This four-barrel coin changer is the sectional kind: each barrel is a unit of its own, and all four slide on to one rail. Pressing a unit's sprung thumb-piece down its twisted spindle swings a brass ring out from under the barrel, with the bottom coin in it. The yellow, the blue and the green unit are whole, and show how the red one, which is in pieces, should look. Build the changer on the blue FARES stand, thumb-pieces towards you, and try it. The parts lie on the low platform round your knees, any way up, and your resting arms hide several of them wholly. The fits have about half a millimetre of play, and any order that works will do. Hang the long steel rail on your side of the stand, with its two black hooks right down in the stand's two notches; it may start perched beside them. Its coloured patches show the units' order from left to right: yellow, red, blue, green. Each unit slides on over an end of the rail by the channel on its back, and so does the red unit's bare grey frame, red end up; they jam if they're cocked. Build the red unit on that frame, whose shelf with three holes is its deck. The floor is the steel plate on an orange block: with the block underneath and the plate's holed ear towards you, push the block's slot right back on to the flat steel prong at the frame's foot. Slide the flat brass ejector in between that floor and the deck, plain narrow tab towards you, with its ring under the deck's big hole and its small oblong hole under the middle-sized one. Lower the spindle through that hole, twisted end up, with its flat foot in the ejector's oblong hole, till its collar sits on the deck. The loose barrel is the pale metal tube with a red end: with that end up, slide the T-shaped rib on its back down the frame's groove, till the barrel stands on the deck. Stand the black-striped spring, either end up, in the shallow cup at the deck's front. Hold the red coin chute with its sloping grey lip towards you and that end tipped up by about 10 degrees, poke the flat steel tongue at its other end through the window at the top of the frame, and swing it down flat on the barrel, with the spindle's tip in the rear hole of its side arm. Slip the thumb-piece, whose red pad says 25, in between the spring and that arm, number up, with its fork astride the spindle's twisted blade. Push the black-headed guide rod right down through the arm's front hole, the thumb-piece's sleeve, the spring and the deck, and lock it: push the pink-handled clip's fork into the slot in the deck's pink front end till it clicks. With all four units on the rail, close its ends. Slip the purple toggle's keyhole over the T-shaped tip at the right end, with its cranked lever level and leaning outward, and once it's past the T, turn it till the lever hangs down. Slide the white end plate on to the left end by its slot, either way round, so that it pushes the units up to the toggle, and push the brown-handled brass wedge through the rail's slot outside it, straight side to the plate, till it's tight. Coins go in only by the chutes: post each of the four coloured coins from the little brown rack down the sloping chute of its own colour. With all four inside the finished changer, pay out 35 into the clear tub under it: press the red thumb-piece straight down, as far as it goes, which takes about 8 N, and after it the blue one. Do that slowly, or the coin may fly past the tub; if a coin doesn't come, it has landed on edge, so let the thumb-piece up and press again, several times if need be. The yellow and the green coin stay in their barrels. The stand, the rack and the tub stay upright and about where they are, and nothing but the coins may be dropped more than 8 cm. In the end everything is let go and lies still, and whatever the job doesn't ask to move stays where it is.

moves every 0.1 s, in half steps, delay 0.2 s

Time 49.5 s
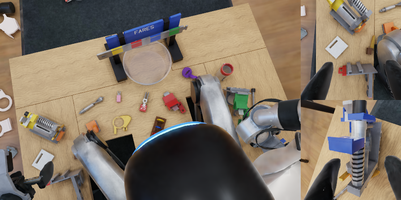C577 R588674262561579496434548443054e587602268 L427651241494586550597493523071e455618189

R518498483496502494500
R518496483496502494500
R518496483496502494500
R518496483494504493500
R519496484494504493500
R519496484494502493500
R519496484496502494500
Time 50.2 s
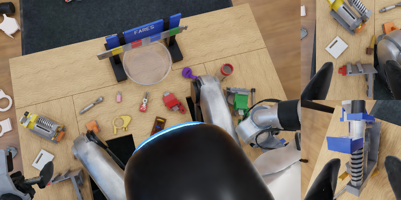C577 R588674262561579496434548443054e587602268 L427651241494586550597493523071e455618189

R519496484497502492500
R519496484497504492500
R519496484497504492500
R518498483494502493500
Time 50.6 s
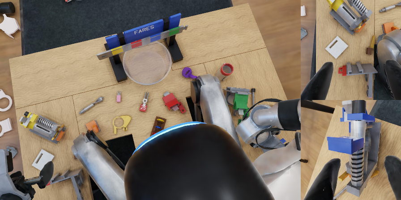C577 R588674262561579496434548443054e587602268 L427651241494586550597493523071e455618189

R518498483494502493500
R532506474491506490500
R543514468490508487500
R550516467489508485500
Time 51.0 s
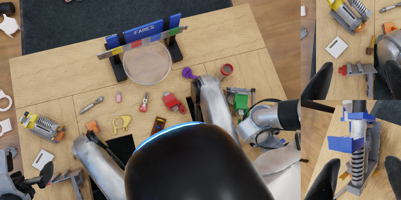C577 R588674262561579495433548443054e586602268 L427651241494586550597493523071e455618189

R541508474491506485500
R538506477492504488500
R537506474493504491500
R536508476493504491500
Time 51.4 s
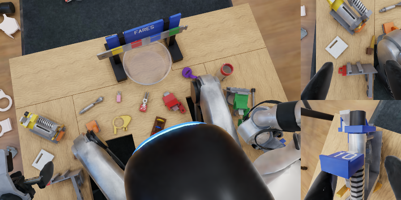C577 R592677260564577490433549444054e586604267 L427651241494586550597493523071e455618189

R533506477493502491500
R532506479495502491500
R534506479495502491500
R534508479495502491500
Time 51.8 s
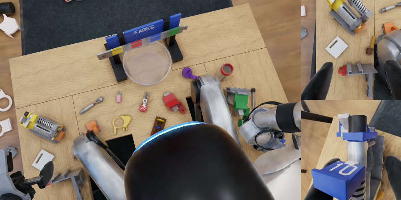C577 R594679259564576490433549444054e586605267 L427651241494586550597493523071e455618189

R530504480495502491500
R527498481495502491500
R524496479495502491500
R524496479495502491500
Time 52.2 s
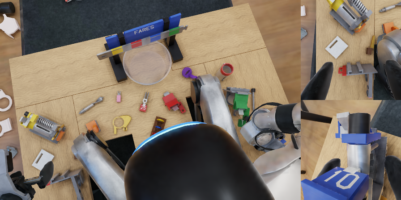C577 R595681259564576490433549444054e586606266 L427651241494586550597493523071e455618189

R524494479495502491500
R523494481495502491500
R523494481495502491500
R524494479495502491500
R523494481495502491500
R523494481495502491500
R524494479495502491500
R523494481495502491500
R523494481495502491500
R524494479495502491500
R523494481495502491500
R523494481495502491500
R523494481495502491500
R523494481495502491500
R523494481495502491500
R517496485496500494500
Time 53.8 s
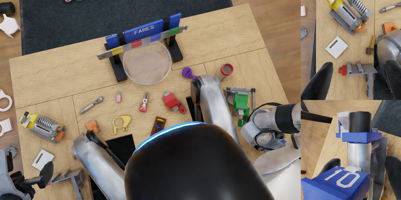C577 R596681259565575489433550444054e586606266 L427651241494586550597493523071e455618189

R516496487496500494500
R516496487
R514496486
R514496486
R514496486
R514496486
R512496487
R511496489
R507496492497500497460
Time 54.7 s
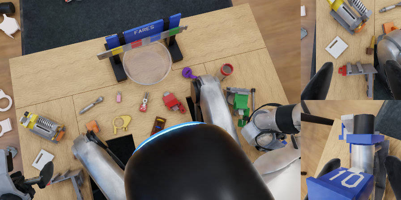C577 R597681258566575489434550444054e586606266 L427651241494586550597493523071e455618189

R507498492499502497460
R507498492498502499460
R507498494499502497471
R507498492497502497471
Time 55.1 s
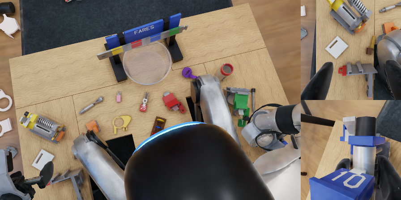C577 R597681258566574489434550443030e586606266 L427651241494586550597493523071e455618189

R507498492497500497471
R507498492
R507498492
R507498492
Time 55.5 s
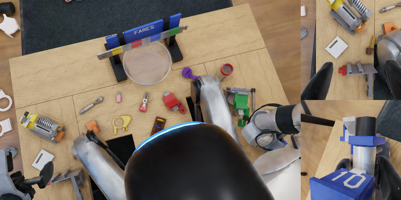C577 R597680258567574489435550443030e586606266 L427651241494586550597493523071e455618189

R507498492
R507498494
R506498496
R504498495
R504498495
R504498495
R504498495
R503498497
R503498497
R503498497
R504498495
R504498495
R504498495
R504498495
R504498495
R503498497
R503498497
R503498497
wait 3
R501464503
R501428503502502501490
R490418509507514503490
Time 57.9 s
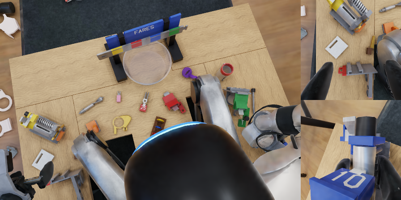C577 R599677257567573488435551443030e587602266 L427651241494586550597493523071e455618189

R474434511513526510490
R466450521521534513490
R466456529525538512490
R461460536526536515490
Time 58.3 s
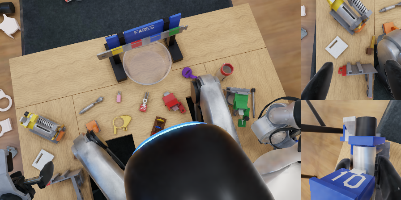C577 R598665259565575485428553455030e589592266 L427651241494586550597493523071e455618189

R460456540529536514490
R449448546530532517490
R438446550531530519490
R426456543524520525490
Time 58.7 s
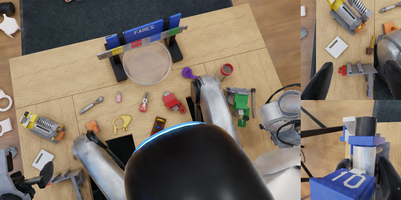C577 R591655267555583486416553484030e588580265 L427651241494586550597493523071e455618189

R419466534518512529490
R414472530516508530490
R442482521511504520490
R439484516508500523490
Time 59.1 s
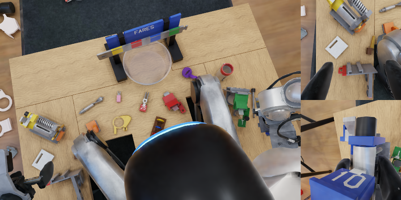C577 R578649272540591490409540496030e587574263 L427651241494586550597493523071e455618189

R431484515506496526490
R420482517507494531490
R416484511503492534490
R410484509502492538490
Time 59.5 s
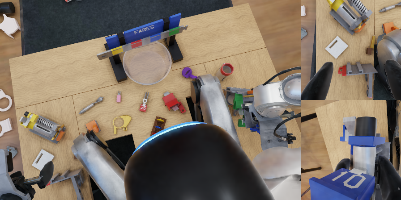C577 R569647273529595493404529496030e587573263 L427651241494586550597493523071e455618189

R423486508504494532490
R422492505503500536490
R416500505500504541490
R406502507500508548490
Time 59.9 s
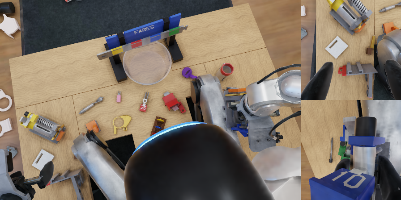C577 R556646272509599491401508493030e587575264 L427651241494586550597493523071e455618189

R409500510500512548490
R415500513500516548490
R417502513500518548490
R421500518499520545490
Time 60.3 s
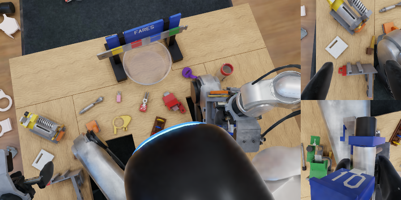C577 R543647271485598489401485499030e587577266 L427651241494586550597493523071e455618189

R423498520499520545490
R426494522499522545490
R426492522499522545490
R429490525502524544490
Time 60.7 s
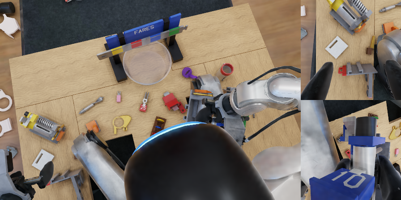C577 R531648272460591488408462513030e587582268 L427651241494586550597493523071e455618189

R431488526502526544490
R436484530502526542490e504544500
R437482533502526542490e503548499
R436474541506526544490
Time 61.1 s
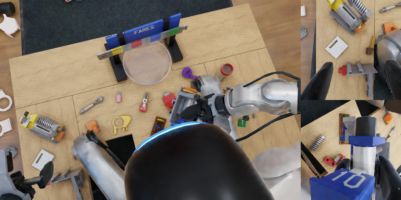C577 R522649274440580492422444529030e587588269 L427651241494586550597493523071e455618189

R437468548508528544490
R444470542504530543490
R448470542504530543490
R452468543505532541490
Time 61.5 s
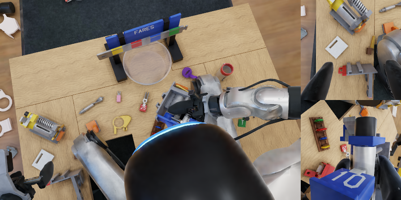C577 R513648278424565502442430542030e587596268 L427651241494586550597493523071e455618189

R458468543505532541490
R462466545506534539490
R467466545506532537490
R474466537508522527490
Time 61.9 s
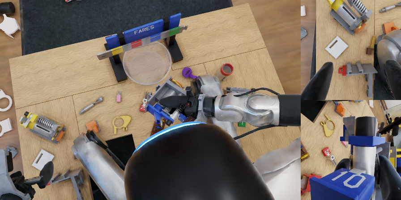C577 R507647283414548519469422554030e587604267 L427651241494586550597493523071e455618189

R479468535509522525490
R482468534508522527490
R481468531506522528490
R486470529507516520490
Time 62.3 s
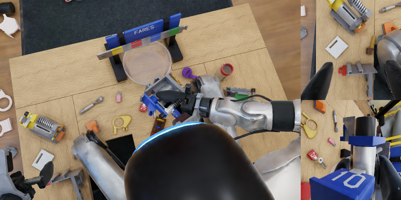C577 R505646286413539529483420557030e586609265 L427651241494586550597493523071e455618189

R487468527507516520490
R486468529508520523490
R485468531507522525490
R489468528509520521490
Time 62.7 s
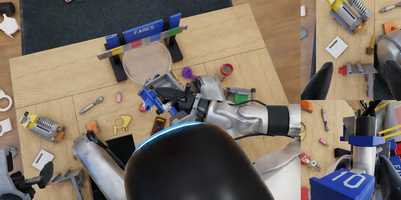C577 R504646289414533538495420559030e585612263 L427651241494586550597493523071e455618189

R491468522508512516490
R491468516508506512490
R490468513509502510490
R491470511509502510490
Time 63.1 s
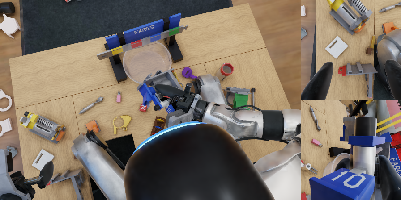C577 R504646291415529544503420560030e584615262 L427651241494586550597493523071e455618189

R491470511509502510490
R491470511509502510490
R489468511509500510490
R489468511509500510490
R489470511509502510490
R489468511509502510490
R489468511509500510490
R489468511508500512490
R487468510508500512490
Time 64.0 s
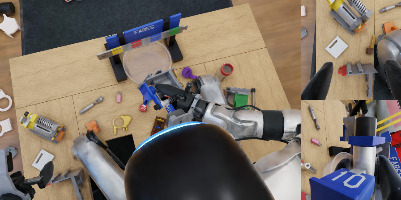C577 R504646291416530545503420560030e584615262 L427651241494586550597493523071e455618189

R489468511508502512490
R489468511509502510490
R489468511509502510490
R489468511509500510490
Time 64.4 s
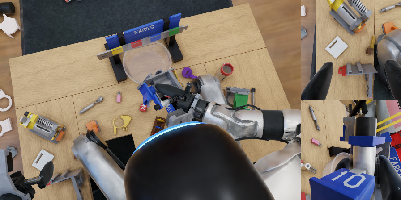C577 R504646291416530545503420560030e584615262 L427651241494586550597493523071e455618189

R487466510508500512490
R488466508508500512490
R487468510508500512490
R487468510509500510490
